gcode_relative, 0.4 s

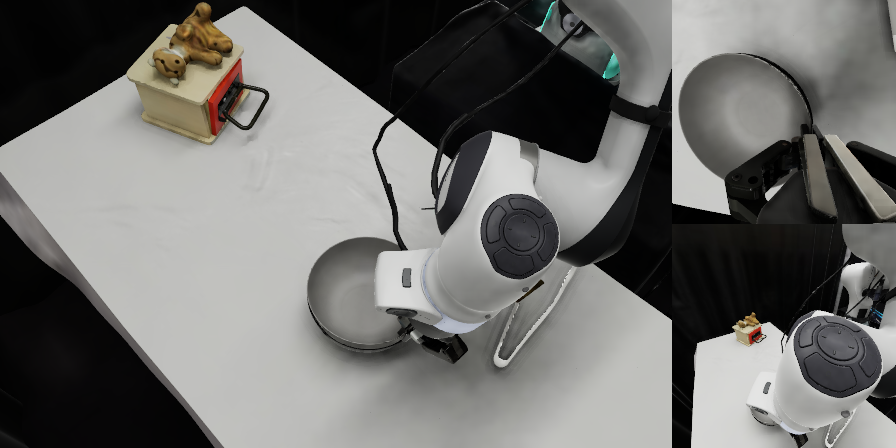R 596 169 77, 0 -22 -98, 0 98 -22, 4. Camera 887 346 842, -37 -41 -84, -74 67 0

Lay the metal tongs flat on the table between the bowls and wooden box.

G91 G1 X-0.3 Y-0.3 Z-0.2 A0.3 B0.1 C0.0 S25.7
